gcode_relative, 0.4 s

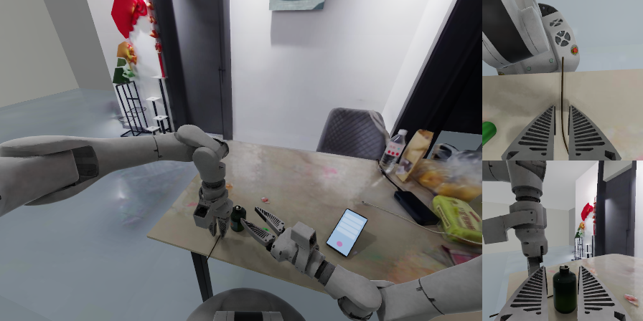R 315 -8 118, 70 72 1, 72 -69 -3, 61. L 315 106 25, 1 0 -100, 33 94 0, 25. Base. Camera -116 25 629, 83 0 -56, 1 -100 0

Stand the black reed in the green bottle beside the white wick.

T1 G91 G1 X0.0 Y0.0 Z0.0 A0.0 B0.0 C0.0 S62.4
T2 G91 G1 X-0.6 Y-1.0 Z-5.6 A0.0 B0.6 C-0.2 S17.3
